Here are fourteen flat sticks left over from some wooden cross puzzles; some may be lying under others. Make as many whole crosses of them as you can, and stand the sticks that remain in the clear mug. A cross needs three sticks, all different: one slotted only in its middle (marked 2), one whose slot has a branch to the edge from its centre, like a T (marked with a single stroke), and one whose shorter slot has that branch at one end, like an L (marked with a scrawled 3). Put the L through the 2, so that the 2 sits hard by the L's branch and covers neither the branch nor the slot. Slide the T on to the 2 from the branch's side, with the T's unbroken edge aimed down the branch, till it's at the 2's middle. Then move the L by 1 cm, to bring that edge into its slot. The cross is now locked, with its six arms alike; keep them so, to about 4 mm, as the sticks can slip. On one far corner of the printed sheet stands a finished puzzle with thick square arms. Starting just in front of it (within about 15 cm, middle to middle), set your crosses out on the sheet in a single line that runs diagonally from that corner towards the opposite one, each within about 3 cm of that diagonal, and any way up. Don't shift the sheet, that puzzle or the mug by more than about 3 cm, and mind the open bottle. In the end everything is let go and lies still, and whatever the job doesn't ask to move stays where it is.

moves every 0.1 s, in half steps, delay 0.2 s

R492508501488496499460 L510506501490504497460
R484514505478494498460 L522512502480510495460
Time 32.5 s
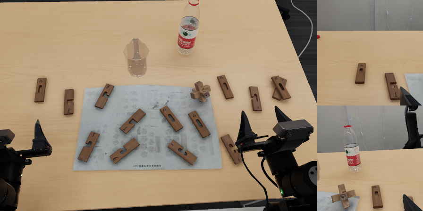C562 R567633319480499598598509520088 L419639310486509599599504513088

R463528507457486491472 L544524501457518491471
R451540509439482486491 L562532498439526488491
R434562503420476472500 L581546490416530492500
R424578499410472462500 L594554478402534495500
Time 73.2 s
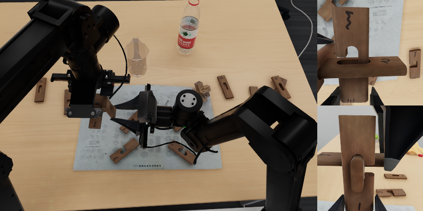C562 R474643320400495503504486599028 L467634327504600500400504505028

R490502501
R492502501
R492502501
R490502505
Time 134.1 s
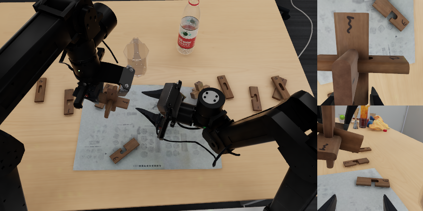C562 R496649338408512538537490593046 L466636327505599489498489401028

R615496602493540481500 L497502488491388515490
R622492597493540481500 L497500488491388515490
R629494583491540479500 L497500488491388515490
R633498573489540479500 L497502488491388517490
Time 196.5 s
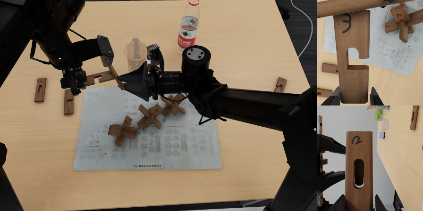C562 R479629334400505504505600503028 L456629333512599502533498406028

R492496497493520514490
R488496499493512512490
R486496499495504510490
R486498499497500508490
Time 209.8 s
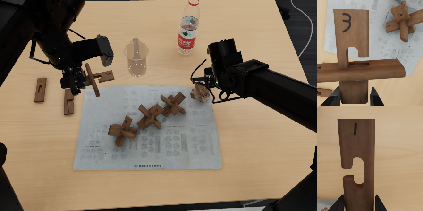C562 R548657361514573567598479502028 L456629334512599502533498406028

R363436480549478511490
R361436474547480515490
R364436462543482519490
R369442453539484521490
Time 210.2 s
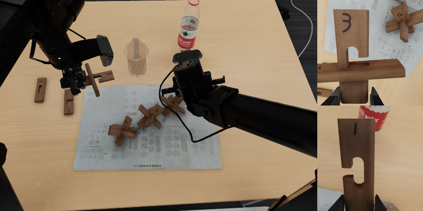C562 R523650355500554584597479513028 L456629334512599502533498406028

R378444437536484525490
R383444428534484526490
R392442414532486530490
R400442405528486534490
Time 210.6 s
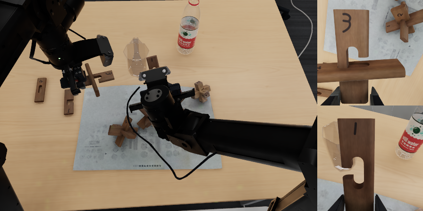C562 R499644342484536592596484523028 L456629334512599502533498406028

R416446408524488534490
R428448415520488533490
R448456442514492529490
R460462467510494525490
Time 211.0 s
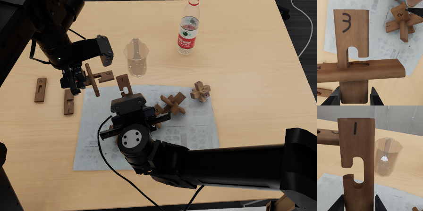C562 R484639326472522593595493530028 L456629334512599502533498406028

R476470496507498519490
R481472509505498516490
R487474511503500514490
R490476505503498512490
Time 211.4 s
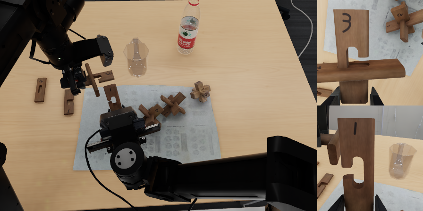C562 R478637321468516593594499533028 L456629334512599502533498406028

R492476501501498510490
R492478501501498510490
R492478501501498510490
R492476499503498512490
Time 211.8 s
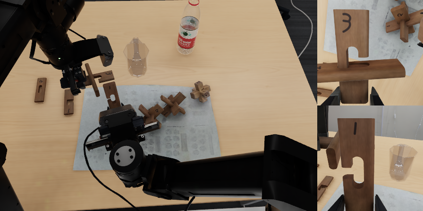C562 R478637322468516593594499533028 L456629334512599502533498406028

R496480500503498510490
R498486500502500506490
R498492500
hold
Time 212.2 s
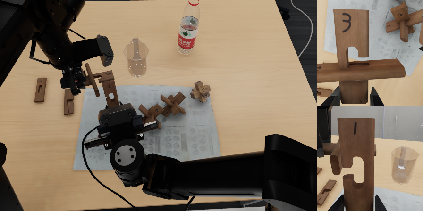C562 R477635322466513593594503533028 L456629334512599502533498406028

hold
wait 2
R480502497494496500490
R464504496490492501490
R458508493488490501490
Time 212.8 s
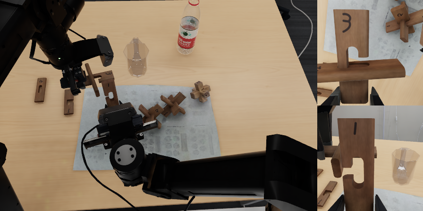C562 R476634322466514593594504533028 L456629334512599502533498406028

R470516494492492499490
R482514499496496498490
R486510503
R487508509
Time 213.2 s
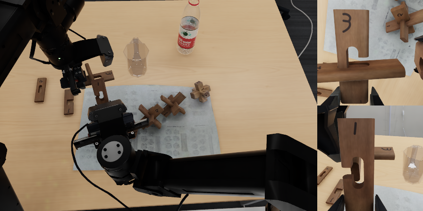C562 R470634321462517591593506537028 L456629334512599502533498406028

R489508513
R493514512
R496518506
R496520502
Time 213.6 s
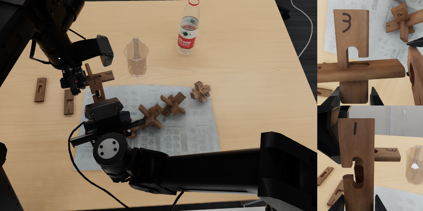C562 R469634323462518591593506537028 L456629334512599502533498406028

R498518502
R498520502
R498516502
R500512502
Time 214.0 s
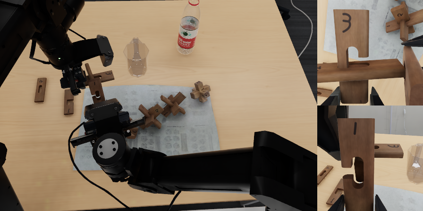C562 R468636323462518591593506537028 L456629334512599502533498406028

R500508502
R500508502
R500508502
R500508500
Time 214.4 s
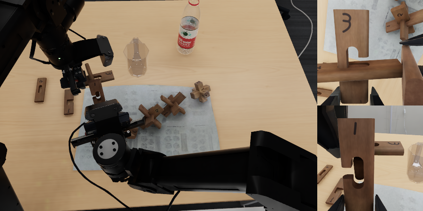C562 R468637323462518591593506537028 L456629334512599502533498406028

R500506500
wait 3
R496502500502500500490
R494502500506502500490
R494502502512502503490
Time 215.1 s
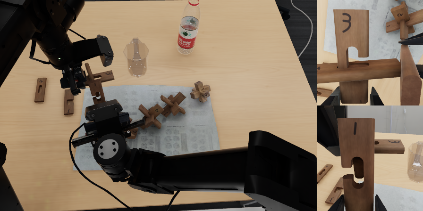C562 R468638323462518591592507537029 L456629334512599502533498406028

R496502504518502503490
R496502506520502505490
R498500506522500506490
R497500508522500504490
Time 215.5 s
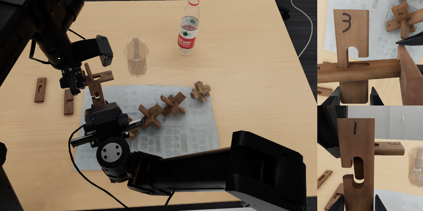C562 R467638324463508593593507536029 L455629334511599502533498406028

R497500508522500504490
R495498510514500501490
R495498514
R495498514
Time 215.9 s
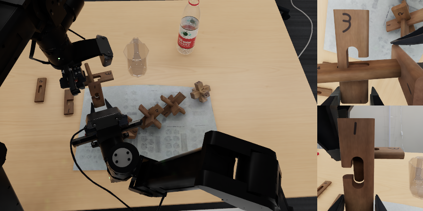C562 R466639326463495593593506537029 L455629334511599502533498406028

R495498508
R494498502
R496500500
hold
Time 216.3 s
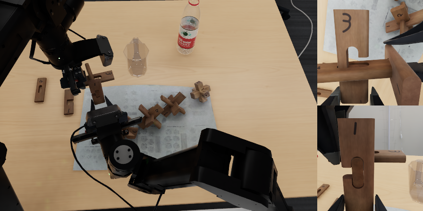C562 R466638328464495593593506537029 L456629334512599502533498406028

hold
hold
R496500506500504498490
R495498512500508500490
R499500516502512500490
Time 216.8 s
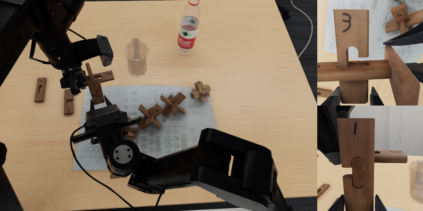C562 R465638328464495593593505537029 L456629334512599502533498406028

R501500512502510500490
R501500512
R501498514
R499498516
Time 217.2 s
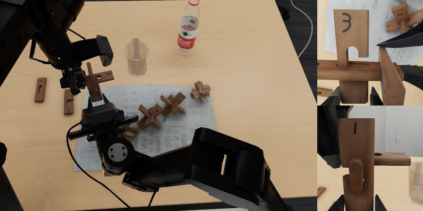C562 R464639330467494594594504533029 L456629334512599502533498406028

R497498510
R495500508
R495500508
R493500510
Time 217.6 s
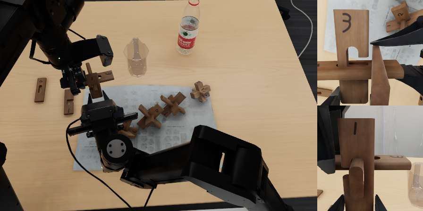C562 R464638332469494595595504531029 L456629334512599502533498406028

R491500509
R491500511
R493502516
R495502516502498500490
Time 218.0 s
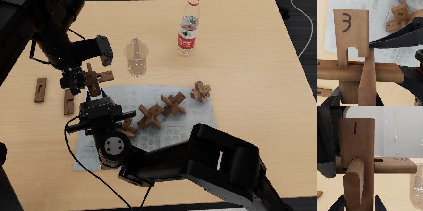C562 R463638334469494595595504531029 L456629334512599502533498406028

R495502516504498502490
R495502514
R497500508
hold
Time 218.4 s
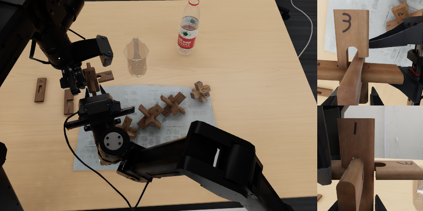C562 R462638336468492594595505532029 L456629334511599502533498406028

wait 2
R500502502 L496500498
R500502502500498502490 L490498495
L488500495
L486498493
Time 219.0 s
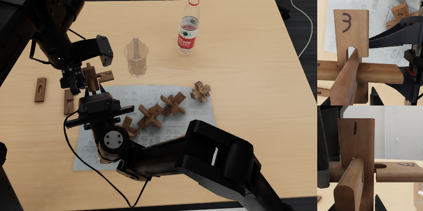C562 R461639337468492594594505533029 L455629334512599502533498406028

L484498493
L486498493
L490498495
L494498496
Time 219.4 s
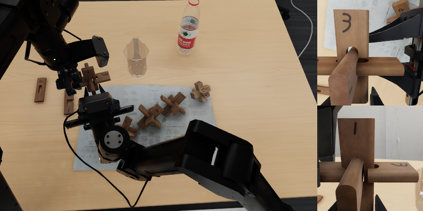C562 R461639337467491594594505534029 L453629333512599502534498406028

L496498496
L496498496
L496498496
L496498496
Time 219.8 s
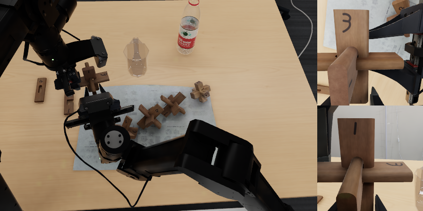C562 R461639337467491594594506533029 L453629333512599502533498406028

L498500496
L498500498
hold
hold
R500500500500500500518
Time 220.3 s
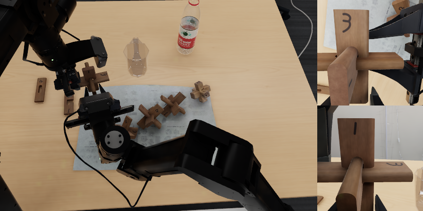C562 R461639337467491594594506534029 L453629333512599503533498406028

R500500500500500500518
R503502492500500500516
R499500480 L502500506
R512498465 L502500506
R523494454 L502500506
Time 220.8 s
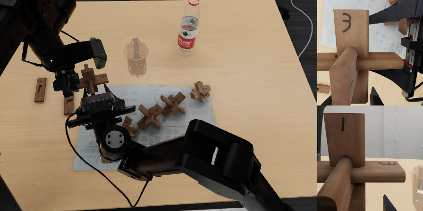C562 R463640337468493595595505532046 L452629332512599501533497406028

R553488462504496504500
R574486473504498504500
R594478507504500502500 L503502486502502506490
R600474531502502500500 L504504470501502512490
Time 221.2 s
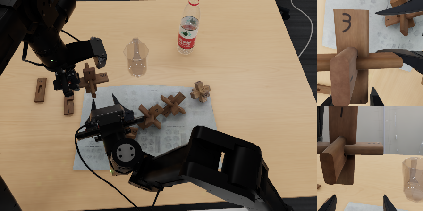C562 R470642330468493594594504533046 L453629332512599502533498406028

R598468557500504494500 L506510436506506526490
R591468569497506490500 L504514412511506537490
R589470574491506483500 L495530397522510552490
R591474575487508481500 L485546399532512560490
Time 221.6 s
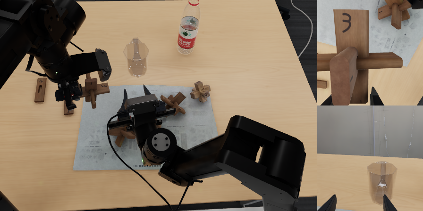C562 R491638338473495596596502527046 L454630323501600504529503404028

R600480567485510481500 L487564423545518567490
R604486557483510483500 L493570449553524568490
R613490542481510485500 L506570476556526556490
R618492532479510486500 L513566491555526544490
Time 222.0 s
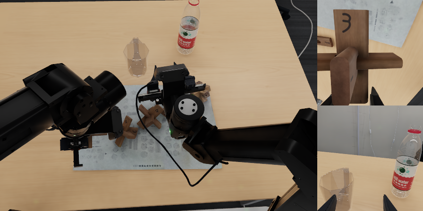C562 R515632354484506599598492516046 L453642302462588529504533406028

R621496516477510488500 L512556503542518527490
R624500505475510490500 L508550507527510514490
R623506489474512492500 L501534508516504505490
R622508476472512494500 L500524506510502505490
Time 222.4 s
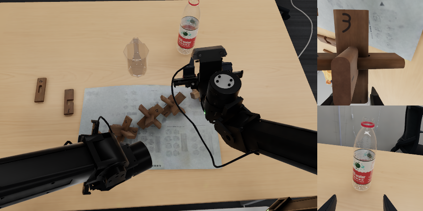C562 R540630359495520598599487507046 L455655300453570554484553417028

R619512460472514498500 L498508506508502505490
R616514448472514500500 L498502504506502504490
R607522431472514504500 L496496504504500504490
R600524421472514506500 L496496504504500504490
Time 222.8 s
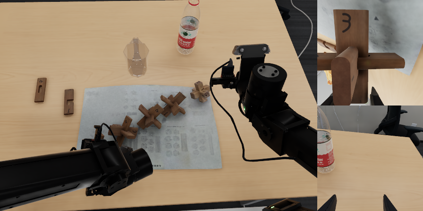C562 R566630352508535593599485497046 L456658300453569556484555418028

R589528408469516510500 L494496504504500506490
R579530399469518512500 L494496504504500506490
R562536388471520516500 L496496502
R550540381471520518500
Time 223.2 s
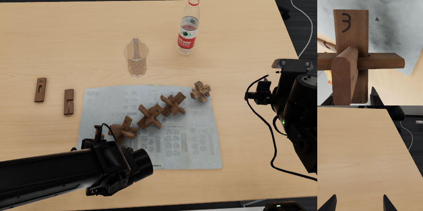C562 R586634336518551584598489485046 L455658300452568556483556419028

R532538388475518520500
R519536399479516521500
R503528428485510517500
R495522452489506511500
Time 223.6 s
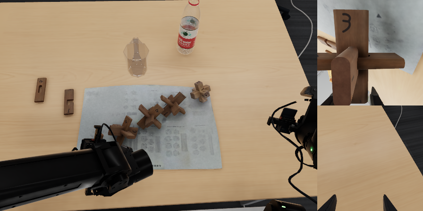C562 R595639314525564572596496471046 L455658301452567557482556419028

R494512477493500508500
R495504492
R494500502
R494496504
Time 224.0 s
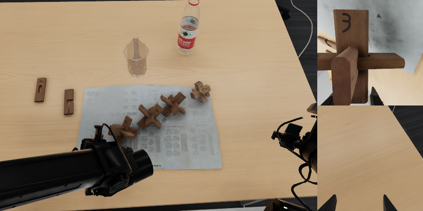C562 R595642308525569568594499467046 L455658300451566557482556419028

R494496504
R494496504
R496496504
R498498504
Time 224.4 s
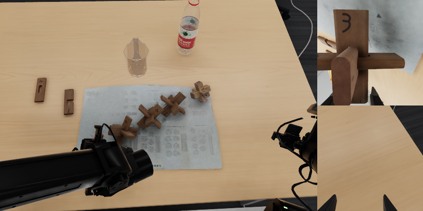C562 R595642308524570568594500467046 L455658300451566557482556419028

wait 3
L500506500
L500512502
L500514502
L500516502
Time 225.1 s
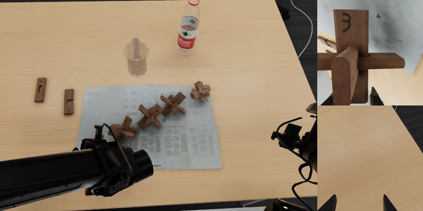C562 R594642308523570568595500468046 L455658301451566557482556419028

L498516500
L498514500
L500500500500500500490
L500500500
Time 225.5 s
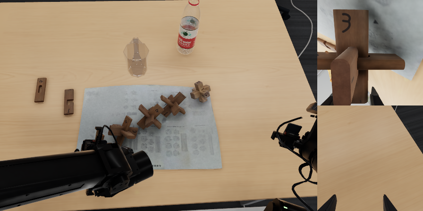C562 R594642308523569568595500468046 L455660301451565558482557420028

hold
hold
hold
L500502498500500500519
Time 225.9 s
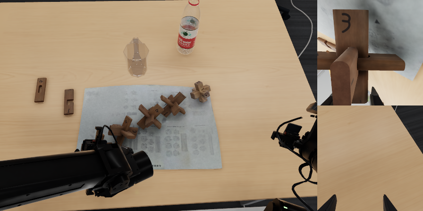C562 R594642308523569568595500468046 L455660301451565558482558420028

L500502498500500500519
L502496494500500500516
L505490488
L506474478500498498500
L504464472
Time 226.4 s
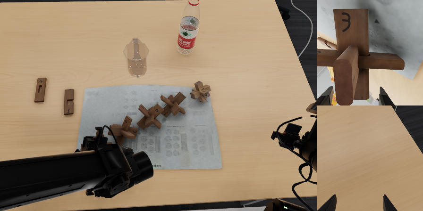C562 R594642308523569568595500468046 L455659301451565558481558420045

L483456481501482492500
L464454494501468488500
L431462515503448480500
L408474528506434474500
